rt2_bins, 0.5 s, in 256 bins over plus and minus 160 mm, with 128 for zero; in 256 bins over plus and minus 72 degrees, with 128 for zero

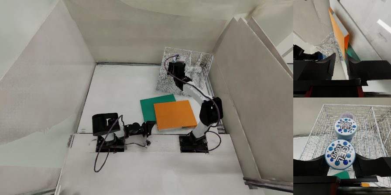R 503 -175 233, 95 -9 -31, -9 -100 -1, 66. L 113 -9 58, 20 -92 -33, -8 32 -94, 33. Camera -164 51 966, 49 -1 -87, 0 -100 1

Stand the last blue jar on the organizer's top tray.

0 128 128 128 128 128 128 154 128 128 129 128 128 128 161
